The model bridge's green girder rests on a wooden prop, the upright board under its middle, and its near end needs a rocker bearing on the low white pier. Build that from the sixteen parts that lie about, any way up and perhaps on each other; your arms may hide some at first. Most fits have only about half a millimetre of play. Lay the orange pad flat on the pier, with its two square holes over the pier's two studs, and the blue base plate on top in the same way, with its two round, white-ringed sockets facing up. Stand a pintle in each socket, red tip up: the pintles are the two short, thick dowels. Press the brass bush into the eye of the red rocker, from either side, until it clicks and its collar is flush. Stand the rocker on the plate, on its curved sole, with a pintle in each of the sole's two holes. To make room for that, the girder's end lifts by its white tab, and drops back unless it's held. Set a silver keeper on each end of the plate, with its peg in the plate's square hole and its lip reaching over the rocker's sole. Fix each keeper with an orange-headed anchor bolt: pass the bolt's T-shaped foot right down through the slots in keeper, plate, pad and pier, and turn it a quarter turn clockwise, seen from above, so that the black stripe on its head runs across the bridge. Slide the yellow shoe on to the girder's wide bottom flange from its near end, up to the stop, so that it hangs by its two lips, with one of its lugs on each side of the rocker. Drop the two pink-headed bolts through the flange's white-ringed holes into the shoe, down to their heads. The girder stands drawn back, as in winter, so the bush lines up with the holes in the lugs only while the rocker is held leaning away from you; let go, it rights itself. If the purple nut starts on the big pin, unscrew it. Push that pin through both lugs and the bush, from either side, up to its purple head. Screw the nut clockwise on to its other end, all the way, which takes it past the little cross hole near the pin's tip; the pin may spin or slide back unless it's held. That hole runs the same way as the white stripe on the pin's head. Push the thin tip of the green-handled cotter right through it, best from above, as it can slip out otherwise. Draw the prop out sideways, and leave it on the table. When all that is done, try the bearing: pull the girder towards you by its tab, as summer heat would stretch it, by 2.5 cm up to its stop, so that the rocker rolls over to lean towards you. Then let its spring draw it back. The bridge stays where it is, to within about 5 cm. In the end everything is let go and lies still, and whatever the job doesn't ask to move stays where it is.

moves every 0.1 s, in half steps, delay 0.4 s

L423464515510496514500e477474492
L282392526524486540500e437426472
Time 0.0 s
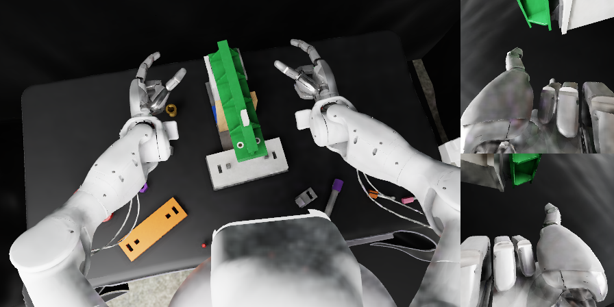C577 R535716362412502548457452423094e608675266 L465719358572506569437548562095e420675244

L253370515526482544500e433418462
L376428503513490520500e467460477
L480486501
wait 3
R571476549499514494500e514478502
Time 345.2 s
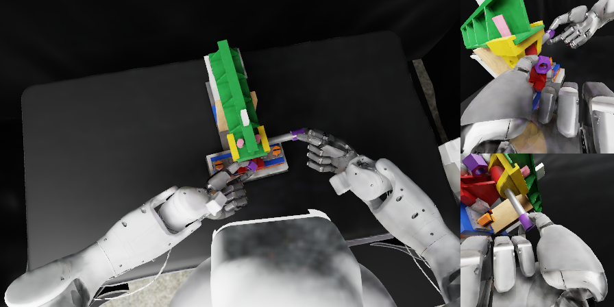C577 R545734318405478523511410458022e622693225 L513739298579483559540586470029e415688225

R496498501475500492500
R494498499475500492500
R494498499473500494500e514472528
R492500497473498494500e515468535
R494496499486498496500
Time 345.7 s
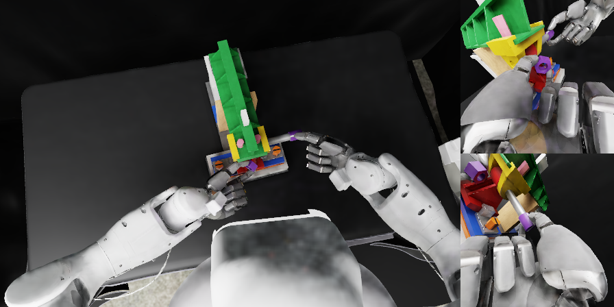C577 R543734318404489527505403478022e624691227 L513739298579483559540586470029e415688225

R496498499
R496500497
R496498497e505488509
R496498497e505488509
R496498497
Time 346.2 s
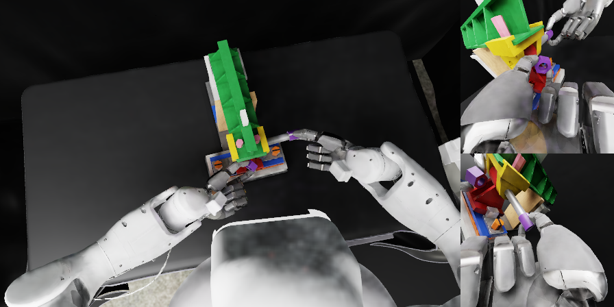C577 R543734318404499528500400497022e626686232 L513739298579483559540586470029e415688225

R496500497
hold
hold
hold
hold
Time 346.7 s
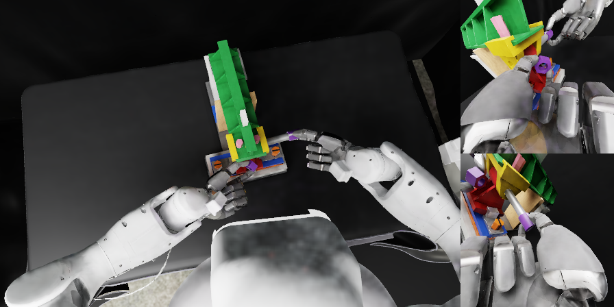C577 R543734318404499528500400497022e627685233 L513739298579483559540586470029e415688225

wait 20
L500500498
hold
hold
hold
hold
hold
hold
hold
hold
hold
hold
hold
hold
hold
R497500495486500496500
R495500493473500494500
R495498495498498500500
R493500495527498508500e508486501
R493502493519498507500e507486505
hold
hold
hold
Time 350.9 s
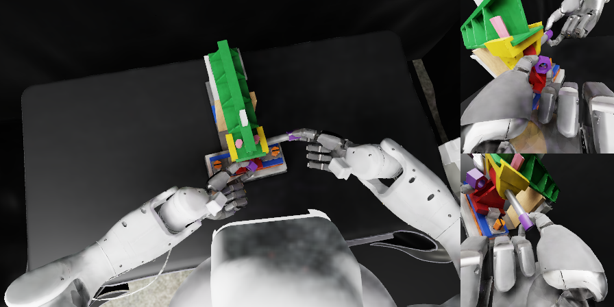C577 R542733318404501528499400500021e627684234 L513739298579483559540586470029e415688225

R503500496500502500500
R505500497500506500500
R507500497500508502500
R504500499
Re503492507
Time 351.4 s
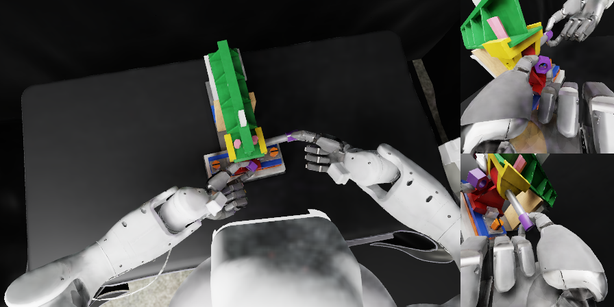C577 R542734317404498528501400494021e628682234 L513739298579483559540586470029e415688225

Re503492507
R503498505
hold
hold
hold
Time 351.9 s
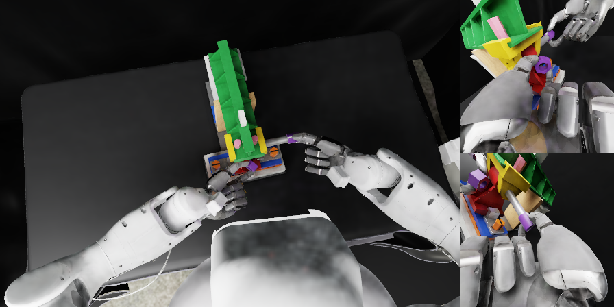C577 R542734316405497531502400495021e629681233 L513739298579483559540586470029e415688225

hold
L498500500
L494500499
L494500499
L494500497
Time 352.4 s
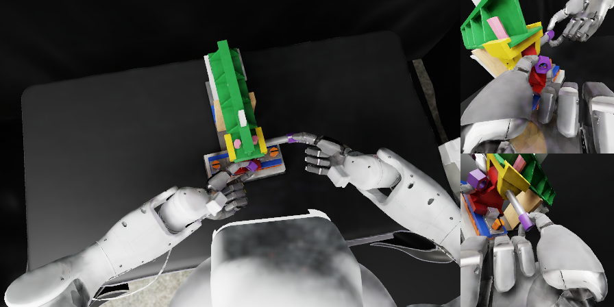C577 R542734316405497531502400495021e629681234 L513739298579483559540586470029e415688225

L496500497
hold
hold
hold
L500500502
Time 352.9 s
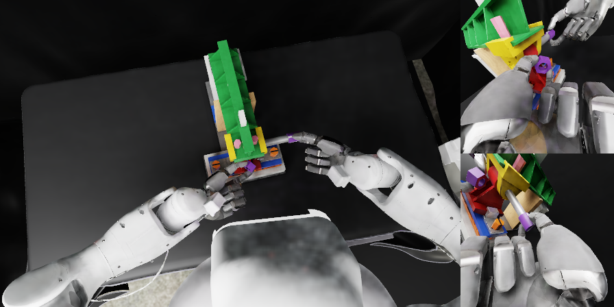C577 R542734316405497531502400495021e629681234 L512739298579483559540587470029e415688224

hold
hold
hold
hold
hold
L498500502
hold
hold
hold
hold
hold
L498500502
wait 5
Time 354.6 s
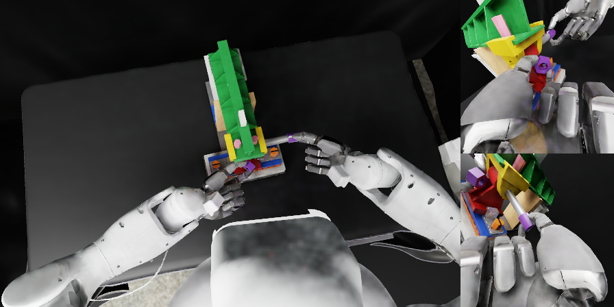C577 R542734316405497531502400495021e629681234 L512739298579483558540586470029e415688224

L498500502
L497500504
hold
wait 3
L502500500
hold
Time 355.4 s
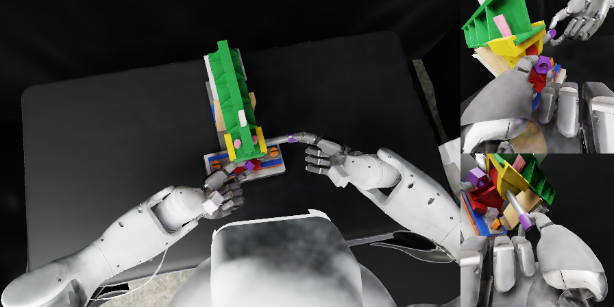C577 R542734316405497531502400495021e629681234 L511739299579483558540586470029e415688224

hold
hold
hold
hold
L500500498
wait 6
L500500498
hold
hold
hold
hold
R498500500484500496500
R494500499469500491500
R494500499484500496500
R494500499502500500500
R496502497517500505500e504490503
R498502498531500507500e504494499
R502498502520500503500
hold
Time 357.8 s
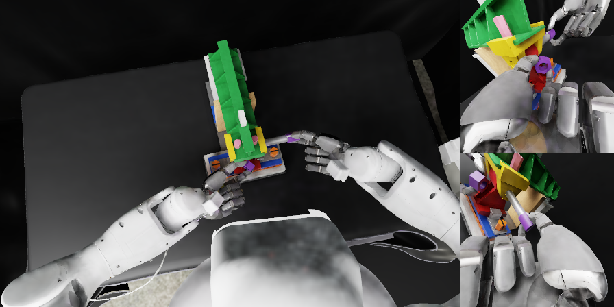C577 R542733317405504532498400507021e629680236 L511739299579483559540586470029e415688224

hold
hold
R496500499488500498500
R494500499477500494500
R494500499486500496500
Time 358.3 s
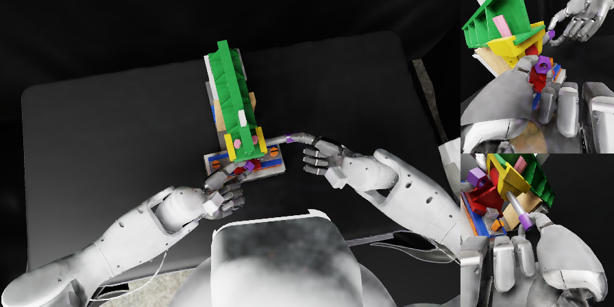C577 R541734316405496532502400492021e629680236 L511739299579483559540586470029e415688224

R494500499
R492500497
R494500497e500490510
R496500499e502488512
R498498502
R496500499514500504500
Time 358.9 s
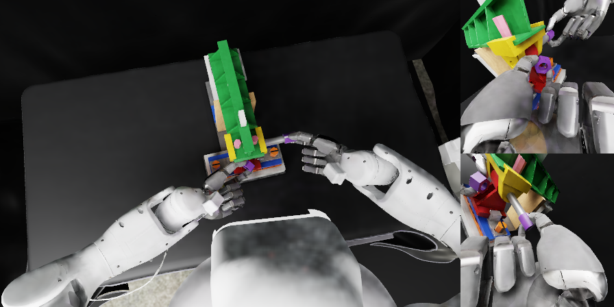C577 R540733316405501532499400502021e629679237 L511739299579483559540586470029e415688224

R494502499525500506500
R492502497514500504500
R494500497
hold
hold
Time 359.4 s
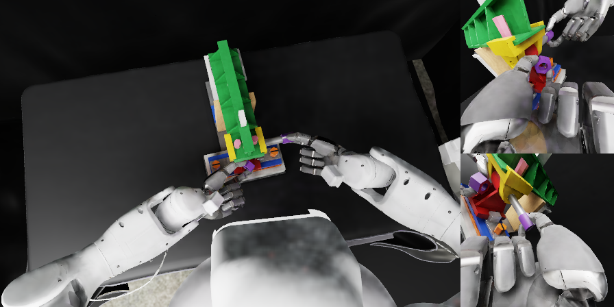C577 R538733316405498532501400495021e629678238 L511739298579483559540586470029e415688224

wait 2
R494500497
R490500497
R488500498
R494500499
R496500499
R494500499
